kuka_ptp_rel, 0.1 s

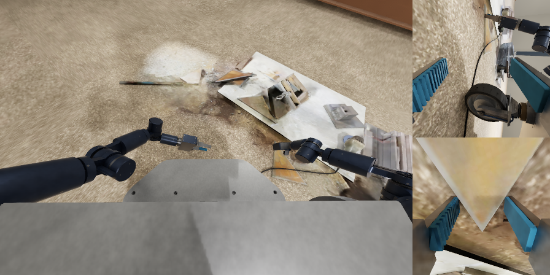R joints 126 -50 6 65 41 -34 47, 492 -509 17, 31 1 -95, -4 100 0, 45. L joints -120 -107 108 -19 -80 60 35, 441 -13 141, -9 -94 -34, -9 -33 94, 62. Torso joints 16. Base. Camera 153 -2 879, 44 -1 -90, -1 -100 1

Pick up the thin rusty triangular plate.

R: PTP_REL {A1 -0.45, A2 0.34, A3 0.19, A4 0.65, A5 -0.74, A6 -0.01, A7 0.41}
R: GRIP(0.0)
L: GRIP(61.4)
